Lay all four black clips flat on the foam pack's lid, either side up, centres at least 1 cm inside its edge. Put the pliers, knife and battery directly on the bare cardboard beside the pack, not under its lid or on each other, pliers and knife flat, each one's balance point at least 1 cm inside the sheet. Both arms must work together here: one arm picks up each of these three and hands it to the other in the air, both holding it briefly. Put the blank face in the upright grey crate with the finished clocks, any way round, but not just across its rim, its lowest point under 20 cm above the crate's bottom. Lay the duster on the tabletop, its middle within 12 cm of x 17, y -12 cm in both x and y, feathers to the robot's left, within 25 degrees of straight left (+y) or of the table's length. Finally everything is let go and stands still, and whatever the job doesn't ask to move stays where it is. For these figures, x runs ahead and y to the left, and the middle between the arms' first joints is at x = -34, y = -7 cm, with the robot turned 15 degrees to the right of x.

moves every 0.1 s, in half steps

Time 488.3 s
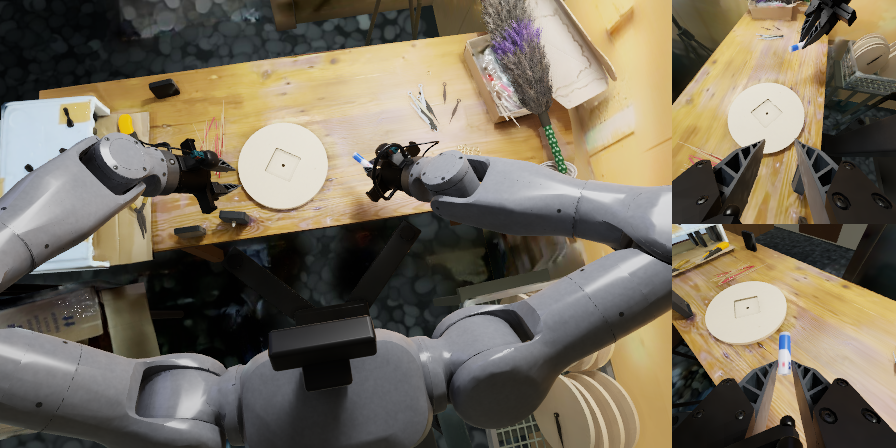C578 R512723328447576537559501581015e603630275 L451710316554582519534500406034e399606248

R414484491503422496490 L571490522500538502500
R411488486500422498490 L562490518500524500500
R409486488502422498490e414484573 L550494516500512500500
R395486483502428498490e402494574 L525498507
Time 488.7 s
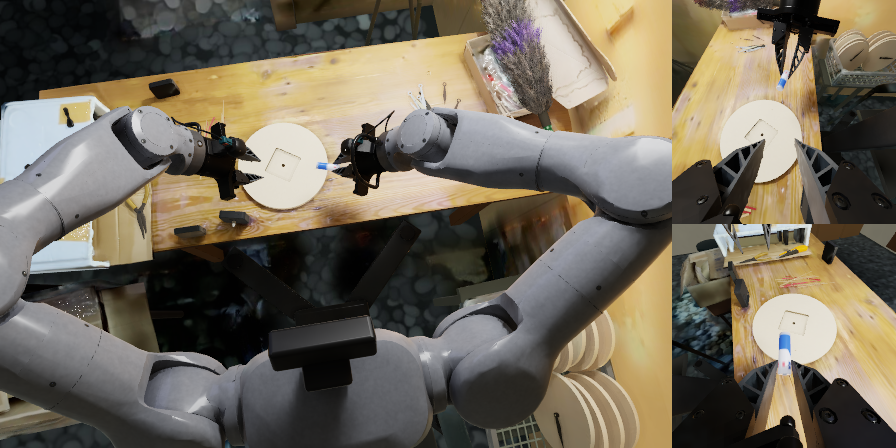C578 R494720325435576504507500600015e588624288 L462708320556582511519500402034e405605256

R381484483500436498490 L510500502
R391488483500458498490
R409492486502478498490
R452498486500492500490
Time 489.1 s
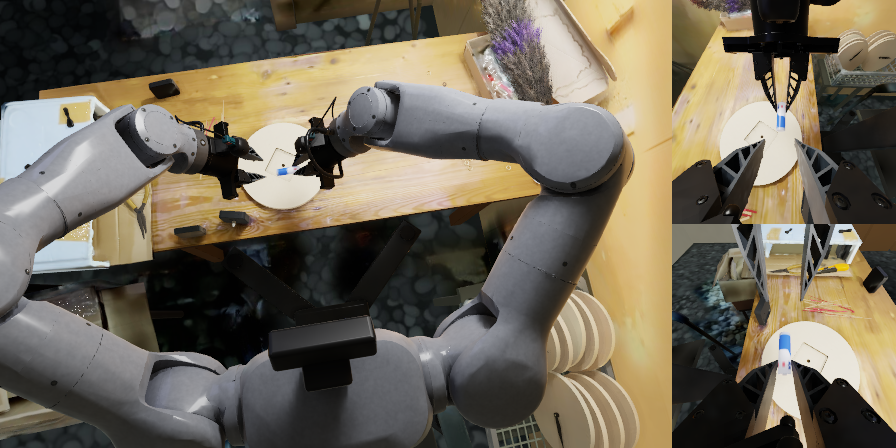C578 R475717323437577489482500598015e572623298 L462708320556582511519500402034e406605257

R483498493
hold
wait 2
L512518500
L526534501
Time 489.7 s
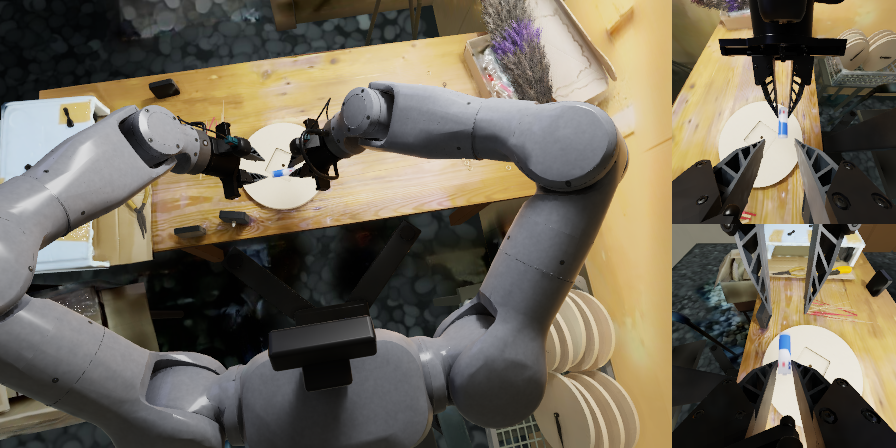C578 R474717322437576488482500598015e570624298 L463711320556582511519500402034e406606258

L531542500
L531540500
L520528500
L512516500
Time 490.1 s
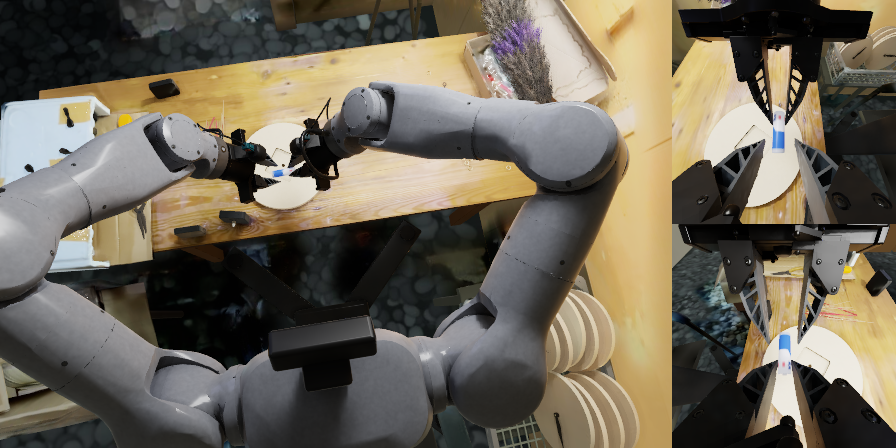C578 R474717322437576488482500598015e570624298 L468717320556582510519499402034e409609263

L505506503502500498465
L504502503502500498465
L502500500500500500479
L500500500500500500486
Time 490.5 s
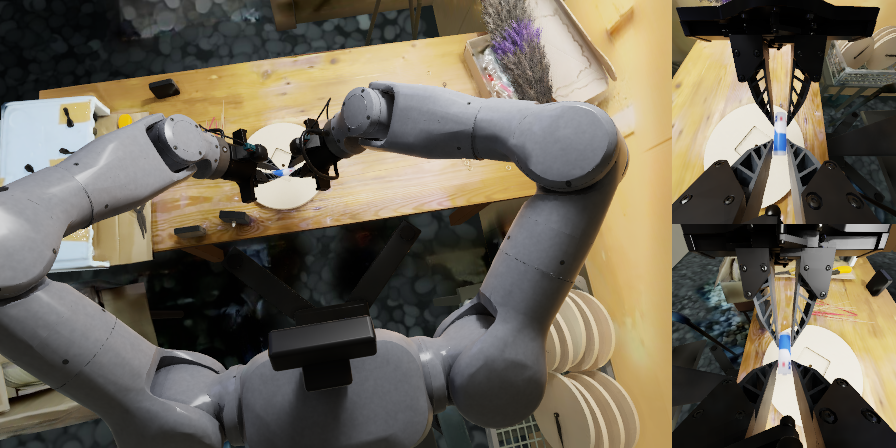C578 R474717322437576488482500598015e571623298 L469718320556582511519500402015e409610264

L500500500500500500486
L502500500500500500486
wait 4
R500500500500500500522
R500500500500500500522
R514484503500502498517
R525468507501504496500
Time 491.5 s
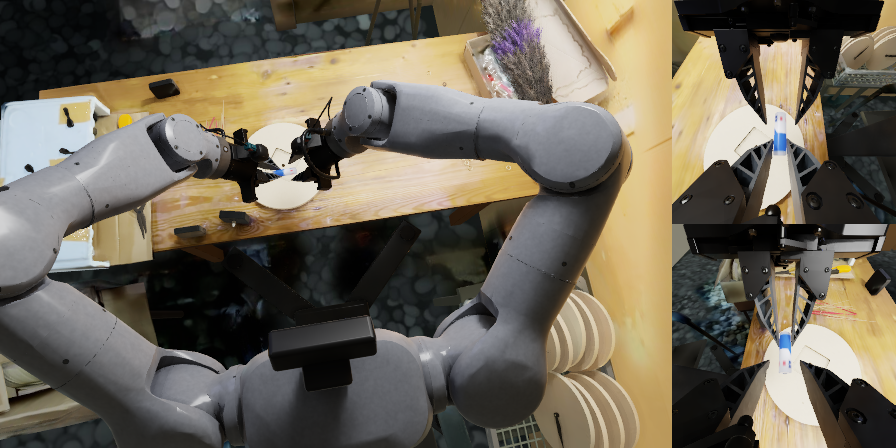C578 R476715322437577489483500598035e571622297 L469718321556582511519500402015e409609263

R537468528503524486500 L483502493
R542476543503542474500 L470504486
R522518563500550469540 L438506471502484500490
R499558579498554467540 L414508461504470501490
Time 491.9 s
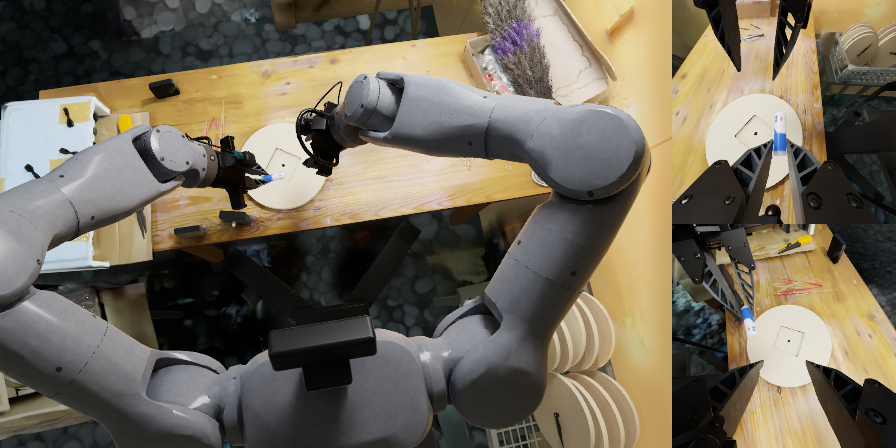C578 R482715334452587507515501599058e571619296 L460719317555582516525501403015e404609257

R483586574496546469534 L388512447508444502490
R477590567493538474514e411562546 L379512443511424504490
R479574553495524485505e434562534 L381510434509418504490
R480558537497510493500 L384506436509420504490
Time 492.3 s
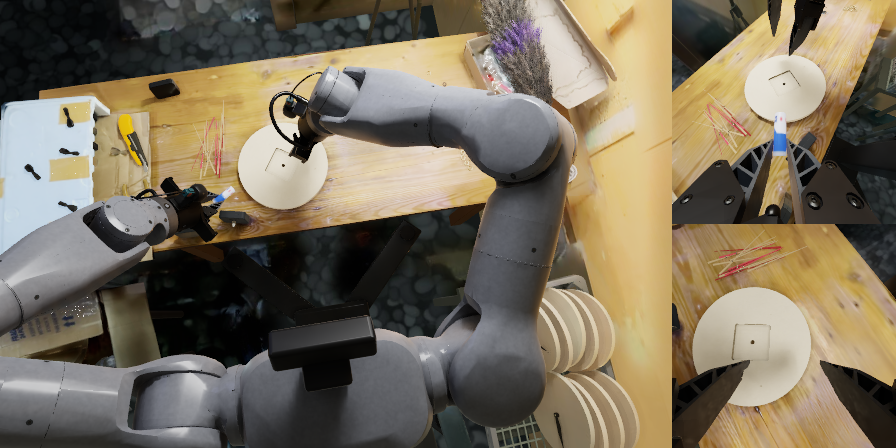C578 R479730347468594514538499592082e557627303 L435722306534582546570510430015e392608234

R490532518 L382510438509418508490e491488402
R495514505 L381510440506418509490
L381514442504420509490
L374518447504422511490
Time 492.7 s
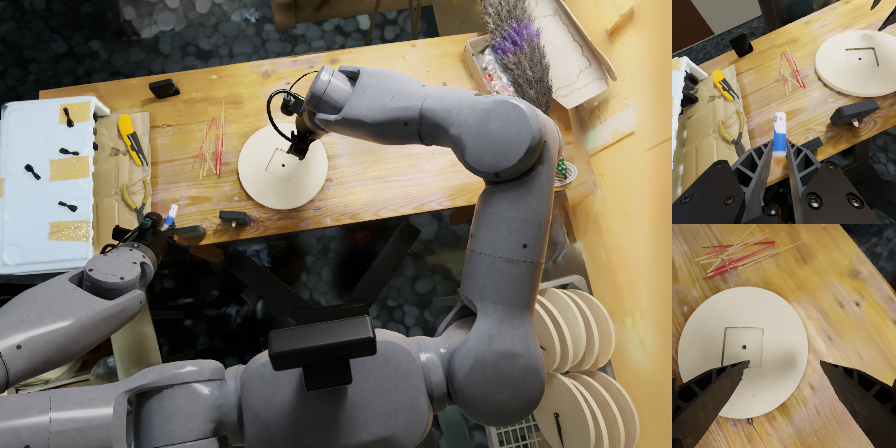C578 R478732349469594514539499592082e554630304 L408725295495580559596520482015e391607220

L381526440500430510490
L389532431498436508490e483528472
L411546446499462504490e478538479
L431558466502486500490
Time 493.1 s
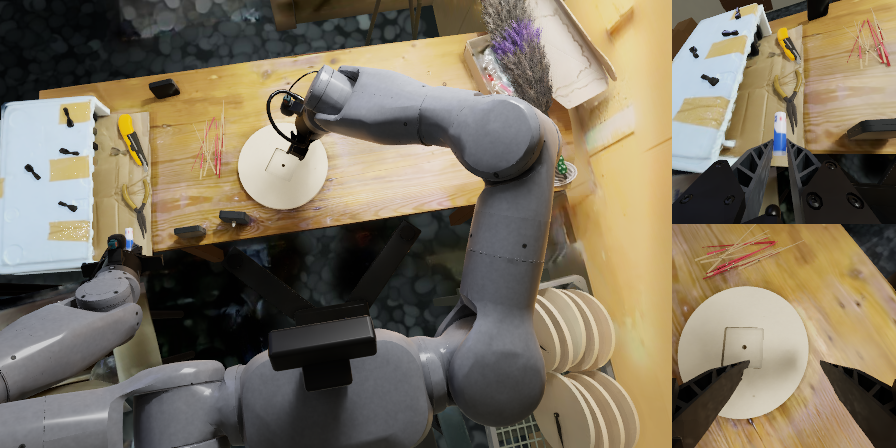C578 R478732348469594514539500592082e554630304 L388732284470579554595525517015e388612216

L453560480
L474560487
L493540496
L498522498
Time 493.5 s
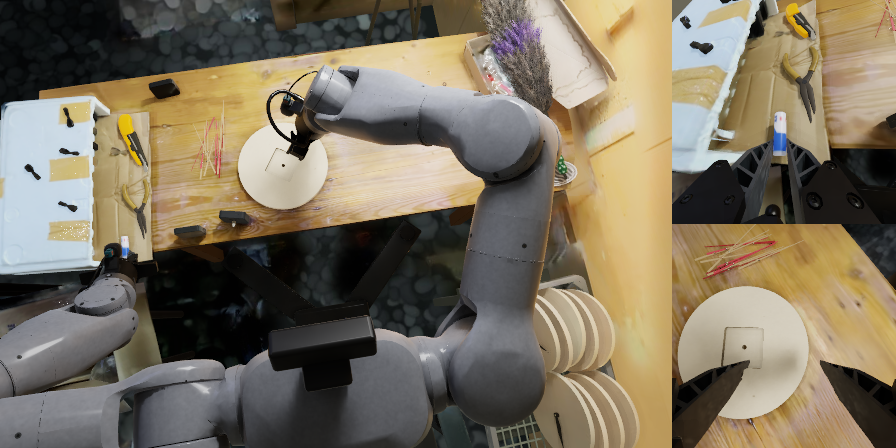C578 R478733348469594514539500592082e554630304 L383741282470579553595525518015e384620216

L502508500500502500518
L500504500500500500518
L500502502500500498515
hold
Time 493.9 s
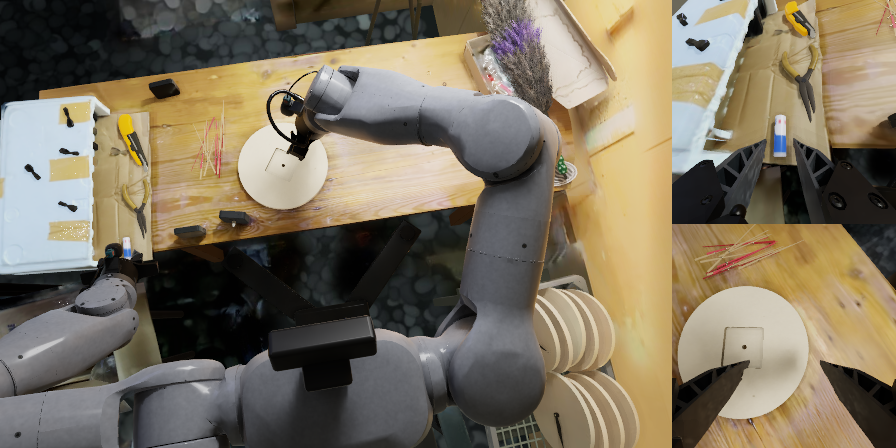C578 R478733348469594514539500592082e554630304 L383742282470579553595524517031e384620216

hold
hold
hold
R493518503 L506478501
R484538507500502500500 L510456500
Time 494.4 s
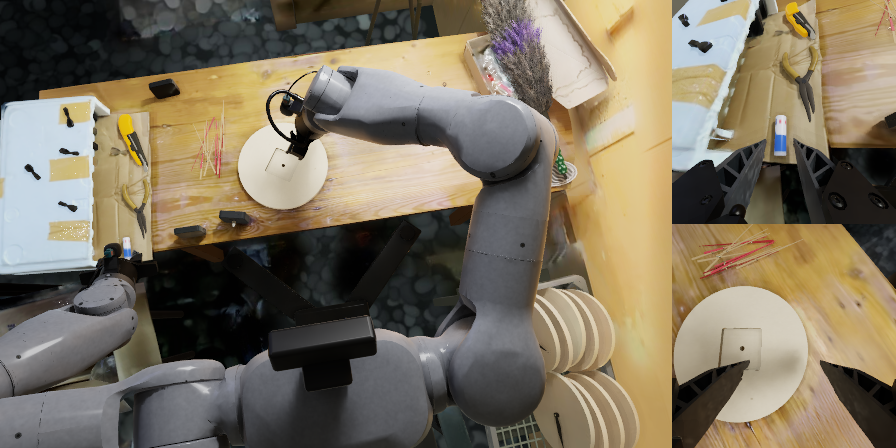C578 R477735349469594514539499592082e553631304 L383740282470580553595524518031e386617216

R480548506 L516422503
R483548505 L518402503
R489534502 L513414505
R494520499 L509436504e540450471
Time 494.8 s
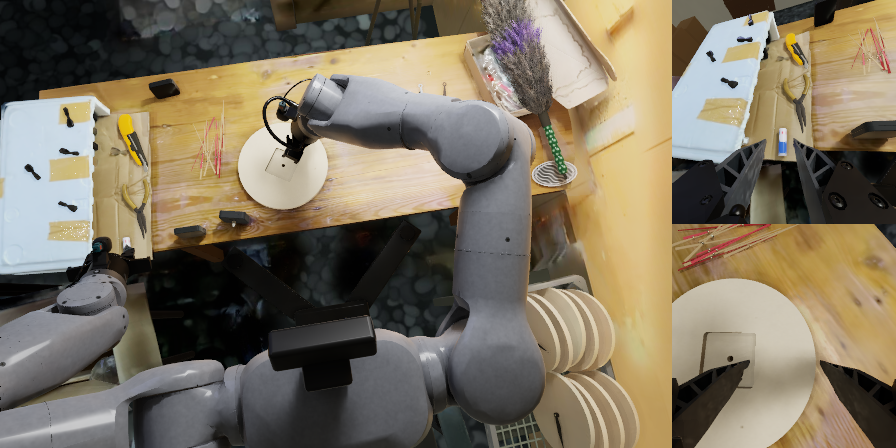C578 R475742350469594514540500592082e548637306 L386724282471580553596524518031e394603214

R496506501500500502460 L506468501e518480479
R498502502500500502460 L502486502
R498502502500500500460
R498502500500500500460
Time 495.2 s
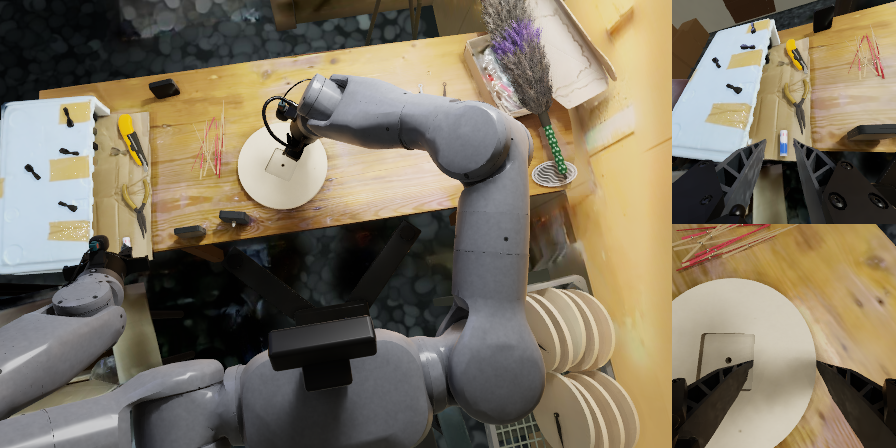C578 R474743350469594514539500592071e548637306 L387721282470579553595524518031e396600212

R500500500500500500460
R500500498
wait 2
R500478498
R503456496500502500490
R535434489500514500490
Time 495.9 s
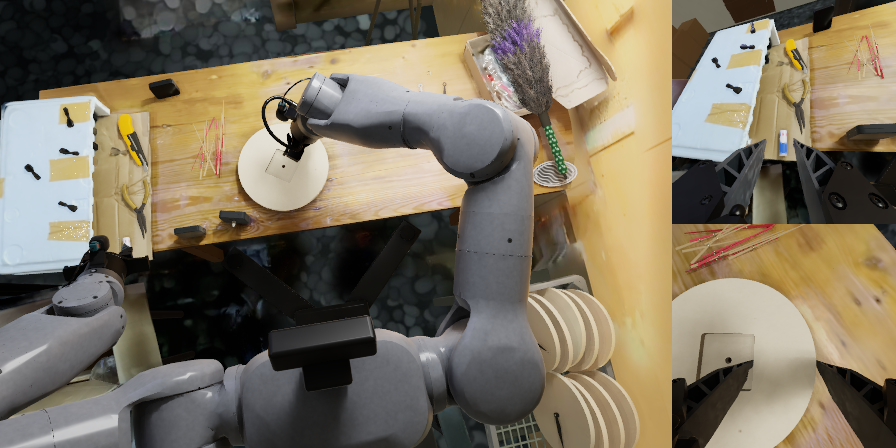C578 R476739348470594513541500591071e551634305 L387721282470579553596524517031e396600212

R565424478502524502490
R601446465502534502490
R619468456502538502490
R629484448500540502490
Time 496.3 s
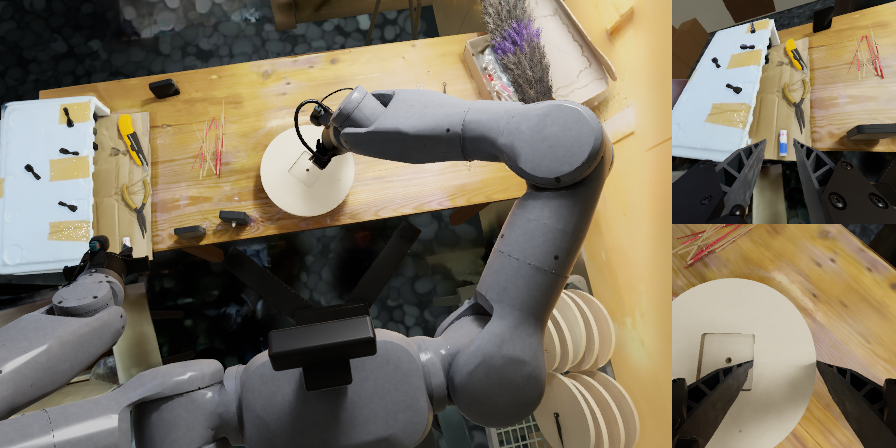C578 R496731340474594521561499579071e571627298 L387721282470579553596524517031e396600212

R629488448500540502490e630500438
R627488448502540502490e629512426
R625488447499542504490
R625488447499542504490
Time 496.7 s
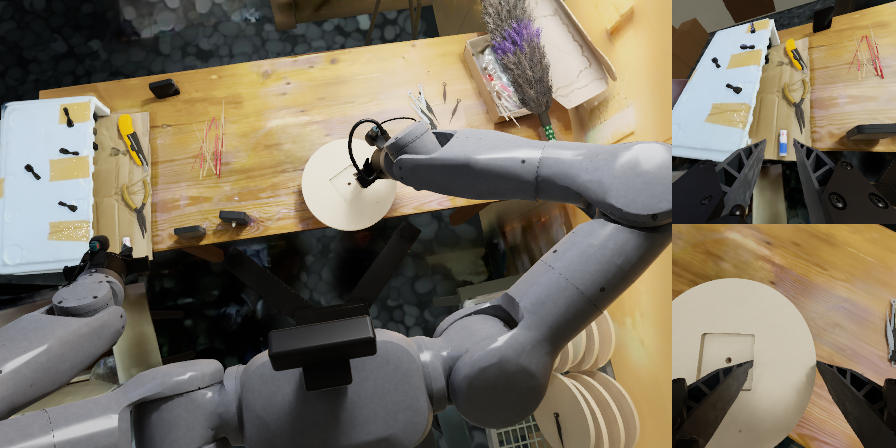C578 R522730329482595527581499559071e595629283 L387721282470579553596524517031e396600212

R624488449501542504490
R623490447501542504490
R620488448501542504490
R590488459503530507490
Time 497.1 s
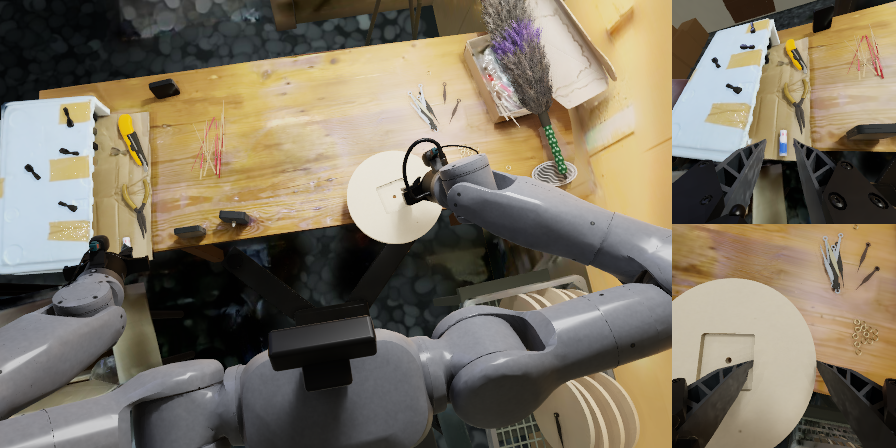C578 R548729318491595531593497536071e614643257 L387721282470579553596524517031e396600212

R559492469504520511490
R551494471502516509490
R553496470501518506490e495568393
R574500447501512504490e484536362
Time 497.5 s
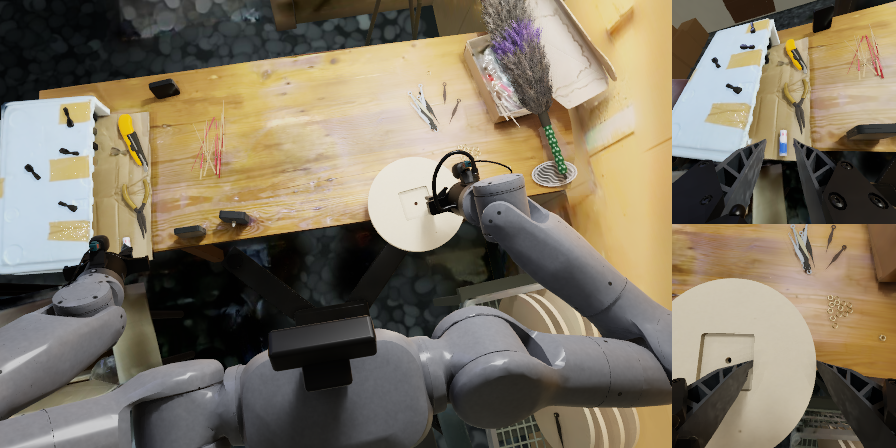C578 R560728312491594534596499528071e616661230 L387721282470579553596524517031e396600212

R598508419500506500490
R611522402498508498490
R614532398495506493490
R608532389495506493490
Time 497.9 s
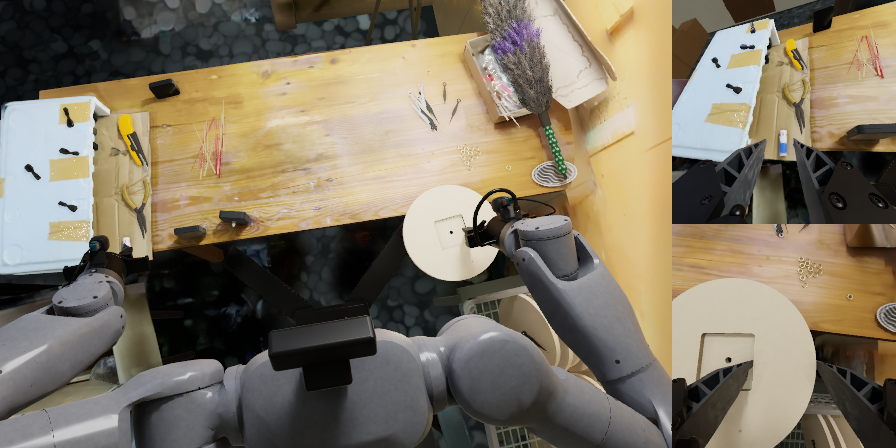C578 R579731296493593535596496528071e609653202 L387721282470579553596524517031e396600212

R600526387497508493490e441388397
R588520375498508491490e432372413
R580516363496504489490
R574514362495504493490
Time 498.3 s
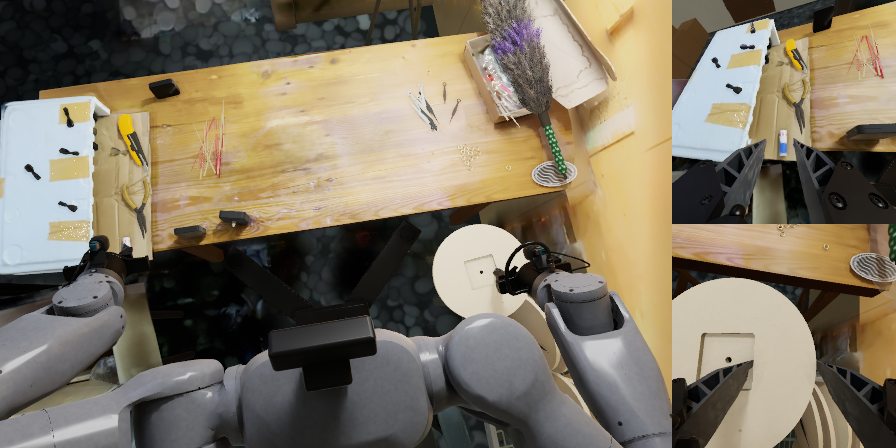C578 R595735274498593537596491527071e596633185 L387721282470579553596524517031e396600212

R574514364497506495490
R573514378504506470490
R569516387509506447490
R541512406517506436490
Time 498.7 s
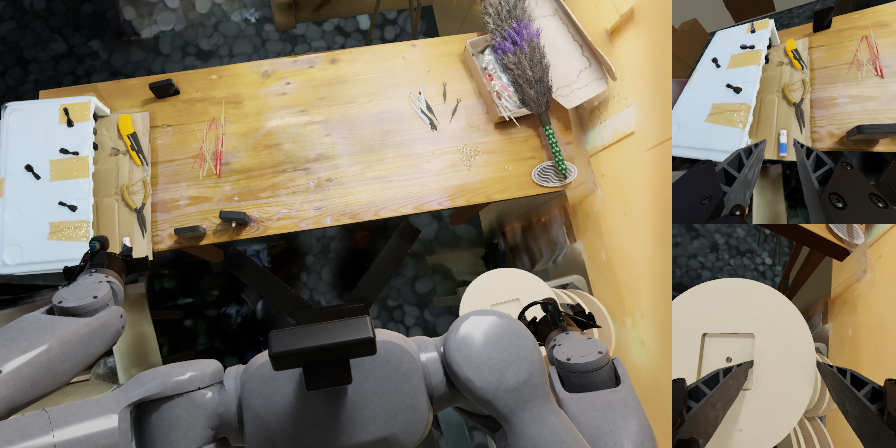C578 R610737251525587542589463525071e580623176 L387721282470579553596524517031e396600212

R533512415520506431490
R521524427520506431490
R520536431520506431490e429608449
R514570442515504454490e451626462
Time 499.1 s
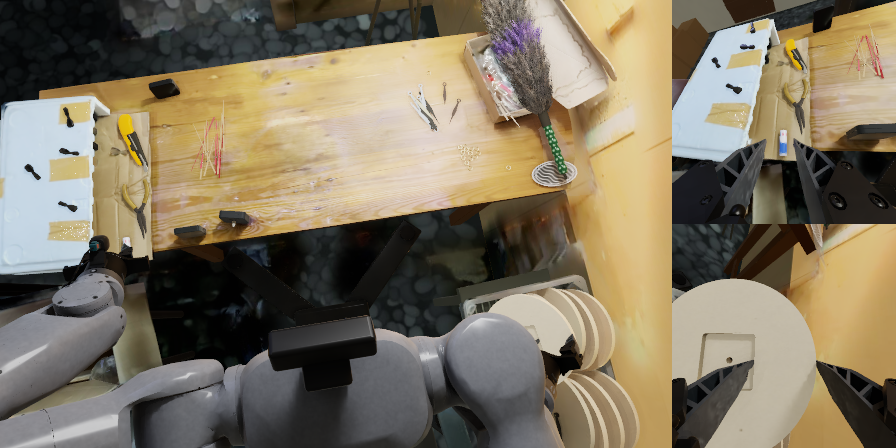C578 R616742237562558552559421517071e567636167 L387721282470579553596524517031e396600212

R515598446511506474490
R514606470507502483490
R506610489505502487490
R501600504504500493490
